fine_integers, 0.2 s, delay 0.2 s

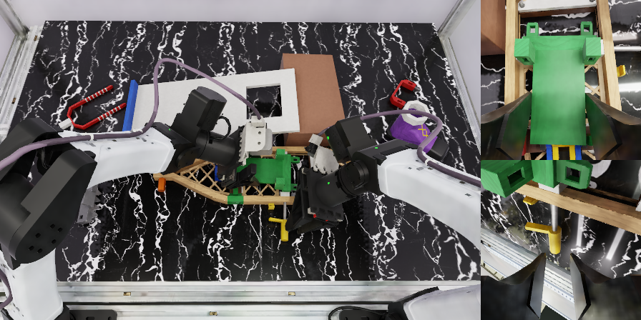R 192 -133 41, -3 52 -85, -3 -85 -52, 26. L 314 -55 37, -3 -85 -52, -100 6 -4, 58. Camera -10 -11 724, 45 -1 -89, 0 -100 1
19160,-13311,4076,-25949,288,521,2627,31430,-5481,3658,15338,-16644,9094,5823

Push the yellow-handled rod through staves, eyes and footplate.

19193,-13344,4047,-25975,289,498,2525,31386,-5169,3780,16148,-16459,9230,4499
